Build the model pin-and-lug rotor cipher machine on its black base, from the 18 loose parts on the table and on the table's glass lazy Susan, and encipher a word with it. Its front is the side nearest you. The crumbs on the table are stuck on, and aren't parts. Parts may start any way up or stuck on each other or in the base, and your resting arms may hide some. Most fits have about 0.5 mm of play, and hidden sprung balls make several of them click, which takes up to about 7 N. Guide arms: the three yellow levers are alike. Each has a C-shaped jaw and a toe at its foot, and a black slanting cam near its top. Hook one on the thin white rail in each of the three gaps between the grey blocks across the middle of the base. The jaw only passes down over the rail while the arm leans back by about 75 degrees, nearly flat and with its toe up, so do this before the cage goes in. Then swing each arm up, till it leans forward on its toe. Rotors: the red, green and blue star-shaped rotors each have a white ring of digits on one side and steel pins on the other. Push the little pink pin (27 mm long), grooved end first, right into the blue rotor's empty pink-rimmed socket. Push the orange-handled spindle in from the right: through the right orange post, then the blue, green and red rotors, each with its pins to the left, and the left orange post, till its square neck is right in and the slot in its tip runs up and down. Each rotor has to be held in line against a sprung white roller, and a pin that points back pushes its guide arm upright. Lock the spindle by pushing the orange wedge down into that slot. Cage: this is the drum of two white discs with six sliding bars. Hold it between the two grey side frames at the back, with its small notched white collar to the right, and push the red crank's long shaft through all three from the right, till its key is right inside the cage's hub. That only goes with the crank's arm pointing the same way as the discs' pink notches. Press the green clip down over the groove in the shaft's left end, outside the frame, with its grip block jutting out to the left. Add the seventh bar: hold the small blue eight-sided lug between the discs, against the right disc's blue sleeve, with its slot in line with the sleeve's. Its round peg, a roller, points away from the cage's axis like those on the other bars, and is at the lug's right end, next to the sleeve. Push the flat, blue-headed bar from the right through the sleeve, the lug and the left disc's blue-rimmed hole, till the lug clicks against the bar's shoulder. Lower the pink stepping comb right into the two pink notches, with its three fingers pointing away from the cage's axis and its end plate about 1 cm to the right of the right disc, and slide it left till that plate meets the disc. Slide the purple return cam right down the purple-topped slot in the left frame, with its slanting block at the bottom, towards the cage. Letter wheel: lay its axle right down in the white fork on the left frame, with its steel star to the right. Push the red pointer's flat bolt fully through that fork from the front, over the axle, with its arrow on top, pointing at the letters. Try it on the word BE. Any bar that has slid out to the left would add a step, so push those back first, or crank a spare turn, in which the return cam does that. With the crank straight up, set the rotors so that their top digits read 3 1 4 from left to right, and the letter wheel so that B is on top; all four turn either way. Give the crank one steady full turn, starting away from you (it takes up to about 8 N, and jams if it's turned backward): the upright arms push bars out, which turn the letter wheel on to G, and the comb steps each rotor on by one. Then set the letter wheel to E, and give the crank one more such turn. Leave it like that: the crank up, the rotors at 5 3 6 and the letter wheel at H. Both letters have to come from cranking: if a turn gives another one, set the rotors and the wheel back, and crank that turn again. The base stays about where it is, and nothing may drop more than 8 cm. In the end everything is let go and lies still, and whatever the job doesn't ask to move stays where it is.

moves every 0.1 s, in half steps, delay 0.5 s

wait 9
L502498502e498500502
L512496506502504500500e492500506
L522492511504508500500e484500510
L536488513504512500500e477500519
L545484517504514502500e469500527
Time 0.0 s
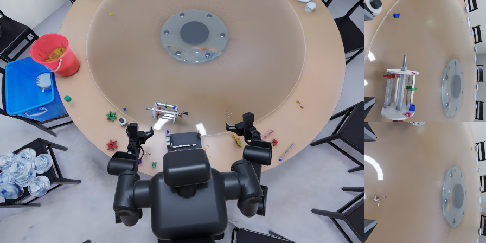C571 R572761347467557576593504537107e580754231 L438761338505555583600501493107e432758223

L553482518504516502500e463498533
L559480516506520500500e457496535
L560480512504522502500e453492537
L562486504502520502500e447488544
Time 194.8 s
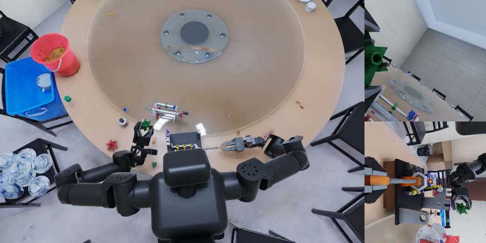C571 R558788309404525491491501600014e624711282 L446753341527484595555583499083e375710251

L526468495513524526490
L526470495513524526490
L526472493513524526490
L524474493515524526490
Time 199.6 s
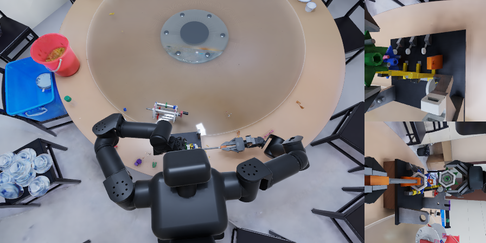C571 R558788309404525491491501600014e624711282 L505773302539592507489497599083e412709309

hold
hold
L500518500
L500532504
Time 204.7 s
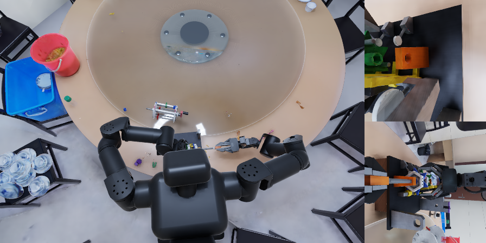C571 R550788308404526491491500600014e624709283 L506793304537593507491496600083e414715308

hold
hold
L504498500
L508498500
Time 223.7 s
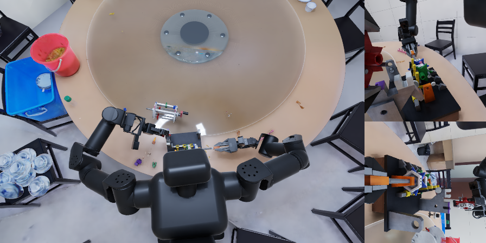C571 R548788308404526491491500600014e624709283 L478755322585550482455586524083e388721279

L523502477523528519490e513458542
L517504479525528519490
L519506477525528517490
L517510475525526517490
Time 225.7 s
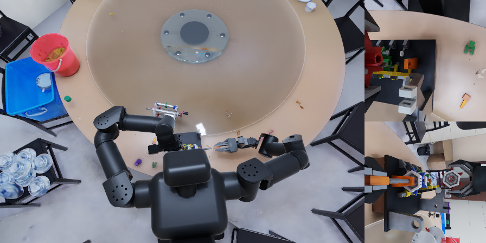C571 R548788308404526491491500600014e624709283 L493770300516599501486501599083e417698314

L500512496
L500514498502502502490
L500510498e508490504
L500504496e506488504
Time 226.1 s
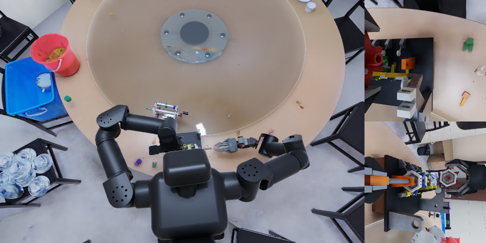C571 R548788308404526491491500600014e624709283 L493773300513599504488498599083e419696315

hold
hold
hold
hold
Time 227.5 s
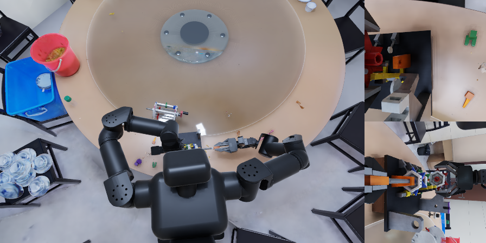C571 R548788308404526491491500600014e624709283 L493783301512599506491495599083e421701315

L502514506
L500514506
L498516504
L498516502
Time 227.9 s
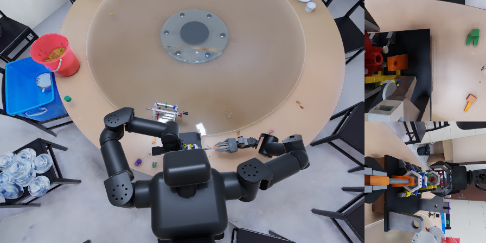C571 R548788308404526491491500600014e624709283 L493787301512599505491496599083e422702315

L498516500
L498514498
L498512496
L498512498
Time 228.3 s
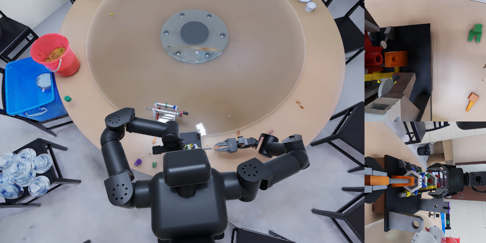C571 R548788308404526491491500600014e624709283 L494789303512599506491495599083e423703315

L500514498
L500512498
L500508498
L498506500
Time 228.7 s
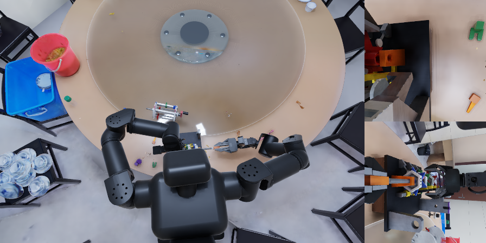C571 R548788308404526491491500600014e624709283 L494792303512599506491495599083e423705315

L498504500
L498504498
L498504498
L498504500
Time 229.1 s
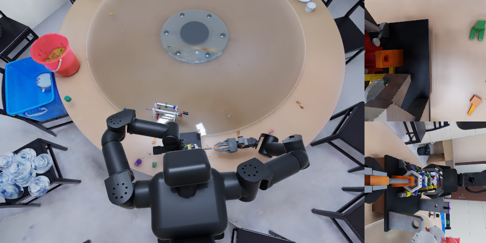C571 R548788308404526491491500600014e624709283 L494793303512599505491496599083e423706315

L498504500
L498504500
L498504498
L498504500
L498504500
L498504498
L498504498
L498506498
L498508498
L498508500
L498506500
L498506498
L498506498
L498506498
L498506500
L498506500
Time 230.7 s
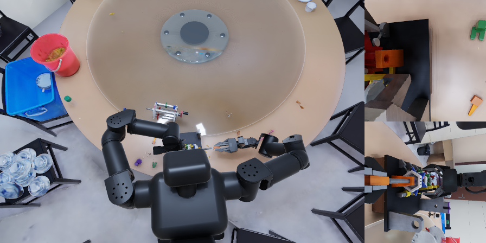C571 R548788308404526491491500600014e624709283 L494794303512599505491496600083e423706314

L498506498
L498506498
L498506500
L498506500
L498506498
L498506498
R494500500 L498506500
R490500498 L498506500
R492500498 L498506498
R492500500 L498506498
R490500500 L498506500
R492500500 L498506498
R490500500 L498506500
R486500498 L498506500
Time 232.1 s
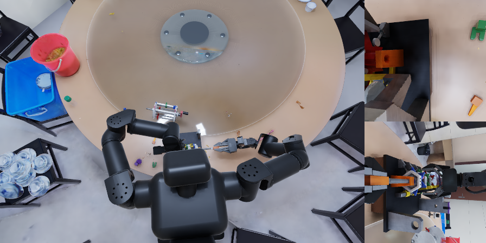C571 R547788308404526491491500600014e624709283 L494794303512599505491496599083e423706314

R490500500 L498506500
R494498500 L498506500
R496498500 L498506500
R496498500 L498506500
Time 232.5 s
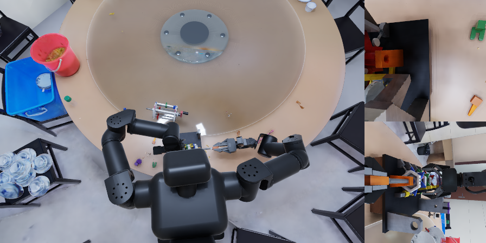C571 R546788308404526491491500600014e624709283 L494794303512599505491496600083e423706314

R496498500 L498506500
R496498500 L498506500
R496498500 L498506500
R496498500 L498506500
L498506500
L498506500
L498506500
L498506500
L498506500
L498506500
R486498498 L498506500
R474498499 L498506500
R470498497 L498506500
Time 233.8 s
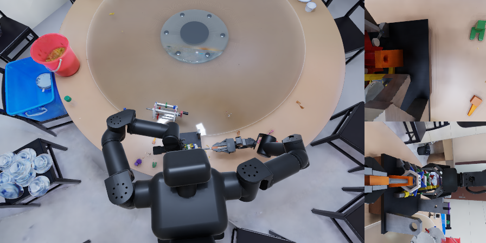C571 R545788308404526491491500600014e624709284 L494794303512599505491496600083e423706314

R474498497 L498506500
R486500498 L498506500
R488500498 L498506500
R486500498 L498506500
R488500498 L498506500
R492500500 L498506500
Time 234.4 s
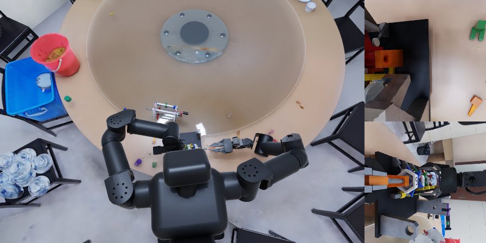C571 R540788308404526491491500600014e623710285 L494794303512599505491496599083e423706314

R492500500 L498506500
R492500500 L498506500
R492500500 L498506500
R492500500 L498506500
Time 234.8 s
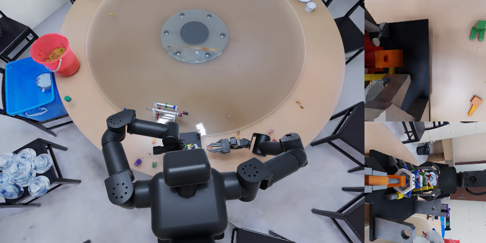C571 R537788307404526491491500600014e623710285 L494794303512599505491496599083e423706314

R494500500 L498506500
L498506500
L498506500
L498506500
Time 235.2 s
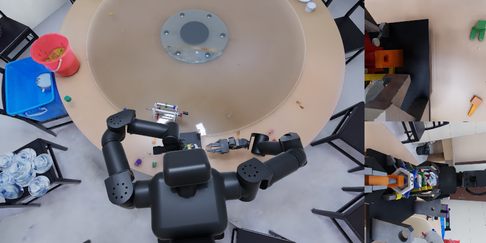C571 R535788307404526491491500600014e622710286 L494794303512599505491496599083e423706314

L498506500
L498506500
L498506500
L498506500
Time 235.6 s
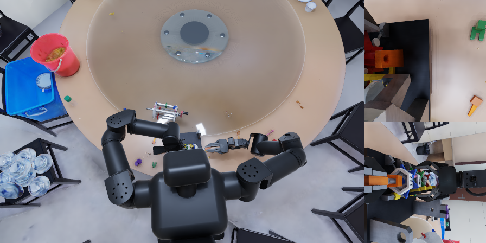C571 R534788307404526491490500600014e622710286 L494794303512599505491496599083e423706314

L498506500
L498506500
L498506500
L498506500
L498506500
L498506500
L498502500500500502520
L500500498500500502520
L500500498500500500517
L500498500500500500506
L498486500
L498474500
L498456502
L496446502
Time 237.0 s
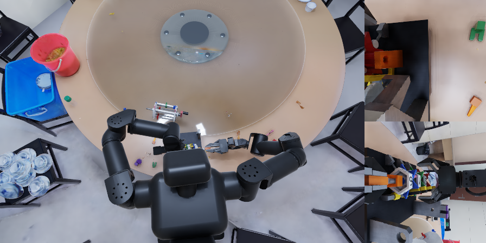C571 R534788307404526491490500600014e622710286 L494794303511599505491496599099e423706315

L498466504
L500488506
hold
hold
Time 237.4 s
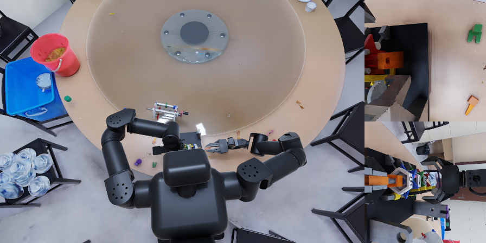C571 R534788307404526491490500600014e622710286 L493791302511599504491497600102e423704315

hold
hold
hold
hold
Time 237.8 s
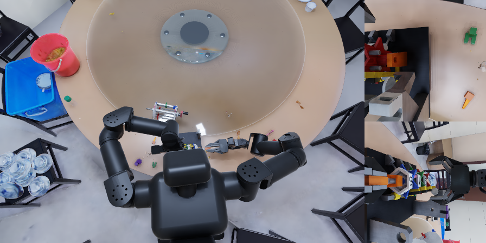C571 R534788307404526491490500600014e622710286 L493785303511599505491496599102e422701315

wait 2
R492498498
R484498498
R482498499
R488498500
R490498500
R488498498
R486498498
R486498500
R486498498
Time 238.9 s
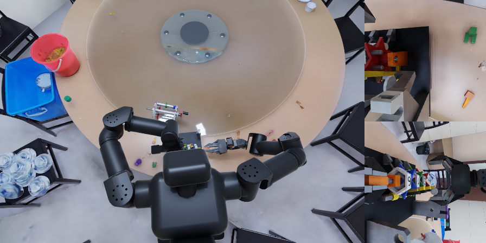C571 R532788307404526491491500600014e622710286 L493785303511599505491496599102e422700315

R490498500
R494500500
R494500500
R496500500
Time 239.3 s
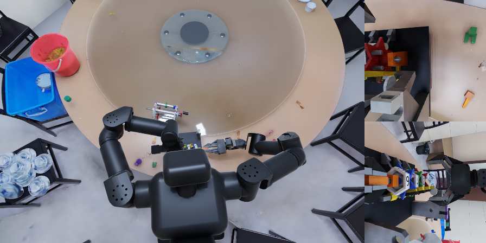C571 R530788307404526491491500600014e622710287 L493785303511599505491496599102e422700315

R496500500
R496500500
hold
hold
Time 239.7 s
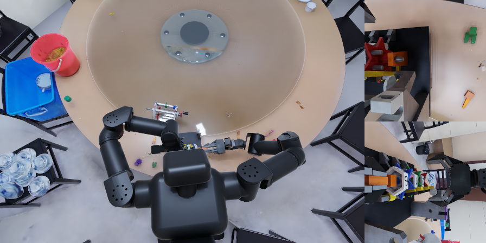C571 R529788307404526491491500600014e621711287 L493785303511599505491496599102e422700315

hold
R494498500
R490498500
R494498500
R494498500
R490498500
R492498500
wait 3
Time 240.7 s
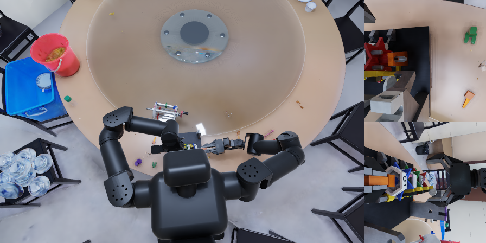C571 R528788306404526491491500600014e621711288 L493785303511599505491496599102e422700315

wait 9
R498498500500500502520 L494484502500496500460
R498498500500500502520 L488466504500492500460
R500500498500500500516 L482448513500488500460
R504506492 L478438515500484500470
R504506494 L482448517502488500482
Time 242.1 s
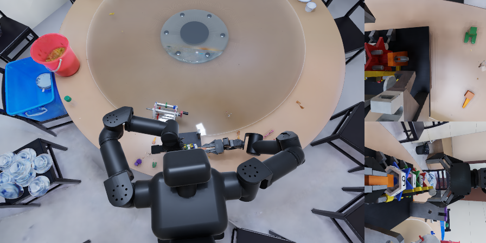C571 R527788306404526491491500600014e621711288 L493785303511599505491496599102e421700315

R516500496 L480450517500488502491
R526496497 L474442515498482502500
R532494503 L471434521502480502500
R520496503 L482460515502490500500
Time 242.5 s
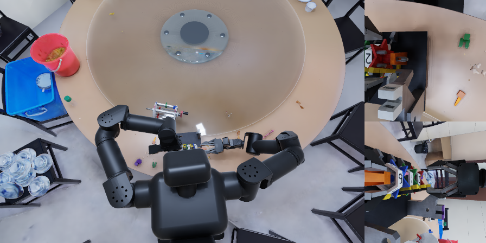C571 R526787307404525492491499600032e621711288 L489777303510599504484497599056e418695315

R534490505500500496500 L478466517500486500500
R556480508500500494500 L466454515498478502500
R562480512502502494500 L463448523500476502500
R558476514502502486500 L463464521500478502500
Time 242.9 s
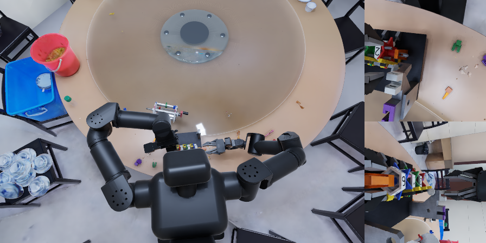C571 R530787307404525491491500600033e622710286 L485766306508600504473498596043e413685313

R559468518501502480500 L461478521500476504500
R559460524503502478500 L461484519498476504500
R537472519504500486500 L474490515498484502500
R535468523506502486500 L472508517498482502500
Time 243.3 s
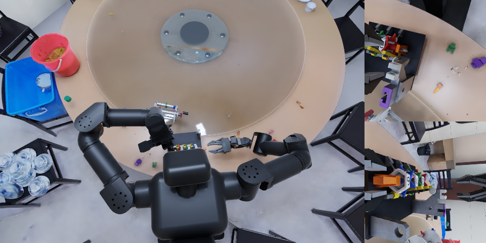C571 R539784308404528491490500600033e626705282 L479756308507600504461499592043e407678309

R549466521503500476500 L460520517496476502500
R551460526505502476500 L458522517496474502500
R543460529505502476500 L462538515496476502500
R545462525505500474500 L462556515496476502500
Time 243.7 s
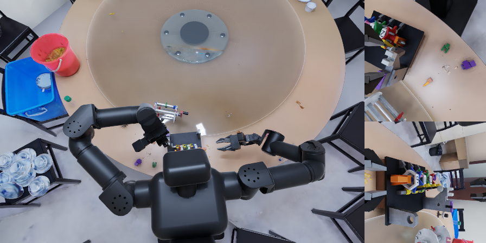C571 R550779310409541491491502600033e631696270 L472751312505600504448499585043e400673304

R543462525505500476500 L460560513496476504500
R541464525505500476500 L466562509496478504500
R541464525505500476500 L470568509496482502500
R541462525505500476500 L470570507496482502500
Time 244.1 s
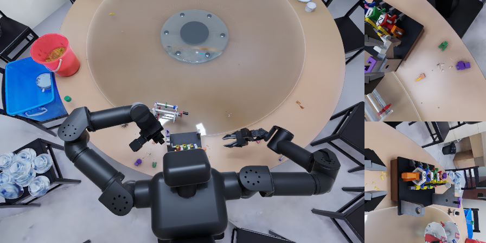C571 R560773314417556492491502600033e633690259 L465755316503600504435499576043e396675300

R524476515504500486500 L482542503496488500500
R504490506 L486544500496490500500
L480560507498488502500
L476574503496486502500
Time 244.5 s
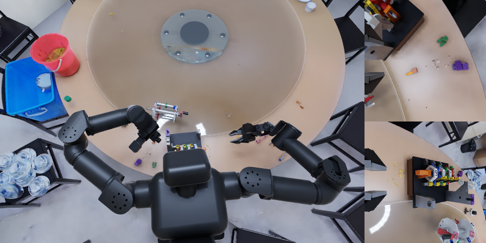C571 R569766318429570493491502600033e634687251 L458766320501600503424499565043e392681297

L478574503496486502500
L480574503496488502500
L484568500496490500500
L490546496496494500500
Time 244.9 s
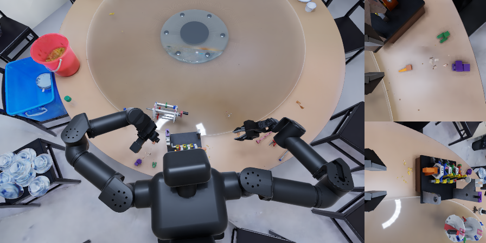C571 R573762320435576494491501600033e634686249 L454777322501600502419499558043e391687296

L492538496498496502500
L494538500
L494538496498496500500
L496530496
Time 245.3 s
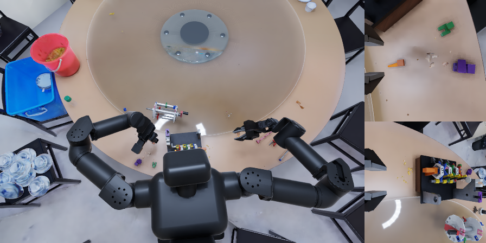C571 R573762320435576494491501600033e634686249 L450791324500600501414499551043e391694296

L496526496
L496522498498498502500
L496518498
L498514498
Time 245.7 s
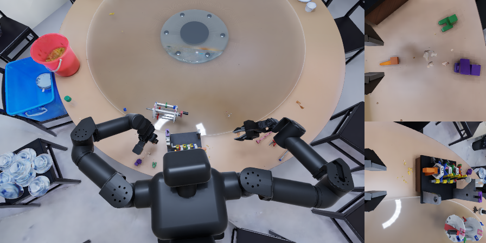C571 R573762320435576494491501600033e634686249 L449798324499600501413499549043e392698296

L498514496
L498514496
L498514498498498500500
L498512498
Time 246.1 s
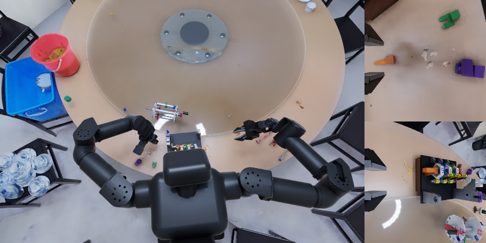C571 R573762320435576494491501600033e634686249 L448803324499600500412499547043e392700297

L498508498
L500506496
L500504496
L498504496
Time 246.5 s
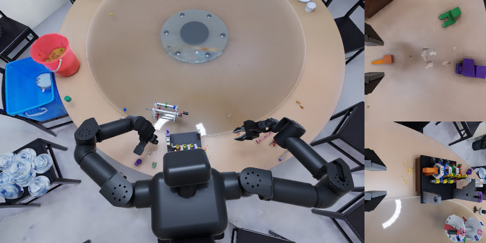C571 R573762320435576494491501600033e634686249 L448805324499600500412499547043e393701297

L498504498
L498504496
hold
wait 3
L502514502500498500500
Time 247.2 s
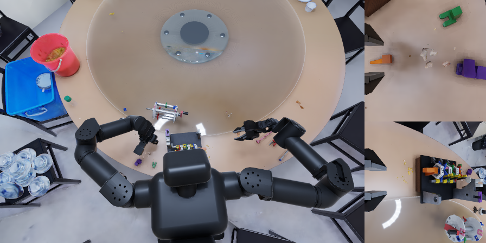C571 R573762320435576494491501600033e634686249 L448806324499600499412500547043e393701297

L502526502500496500500
L500526500
L500522500500496500500
L502518502
L500510500
L500506500
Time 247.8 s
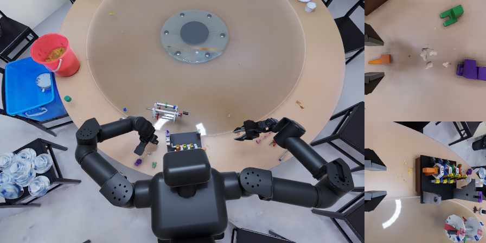C571 R573762320435576494491501600033e634686249 L448808324499600500411499546043e394702297

L500510500
L500512500
L500512500
L500510500
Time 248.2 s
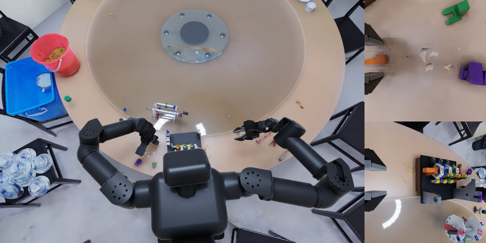C571 R573762320435576494491501600033e634686249 L448812324499600500410499544043e395704298

L500506500
hold
hold
hold
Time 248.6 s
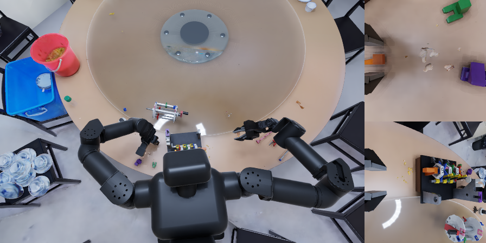C571 R573762320435576494491501600033e634686249 L448814324499600500410499544043e395705298

L500500500500500500460
L500500500500500500460
L500500500500500500470
L500500500500500500483
L500500500500500500483
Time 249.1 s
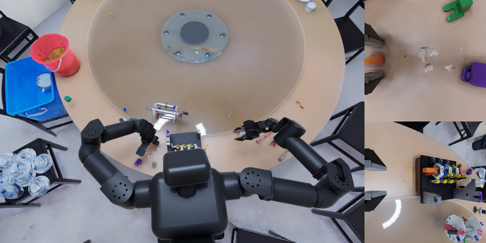C571 R573762320435576494491501600033e634686249 L448815324499600500410499544043e396706298

L500500500500500500483
hold
hold
hold
